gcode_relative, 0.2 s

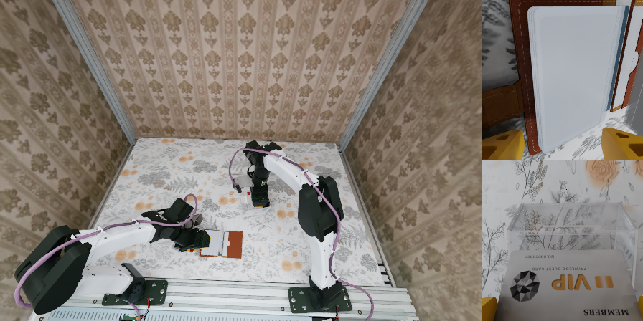R 342 -91 96, -4 12 -99, 99 15 -2, 85. L 150 105 30, -4 -55 -83, 1 -83 55, 47. Camera -116 -40 837, 65 1 -76, 3 -100 1

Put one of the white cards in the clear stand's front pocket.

T1 G91 G1 X0.3 Y2.0 Z-7.0 A0.0 B0.0 C0.0 S82.6
T2 G91 G1 X0.0 Y-0.4 Z1.1 A-0.3 B-0.1 C0.0 S48.1
